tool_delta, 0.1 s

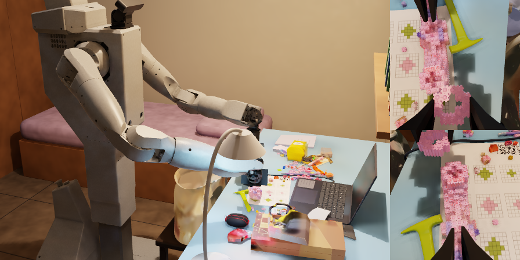R 244 830 1660, 14 64 76, 98 0 -17, 7. L 239 806 1783, -12 85 -52, -97 0 22, 35. Base. Camera 905, 0 34 94, 100 0 0

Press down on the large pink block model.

R502506501497502502499 L500500500500500500495
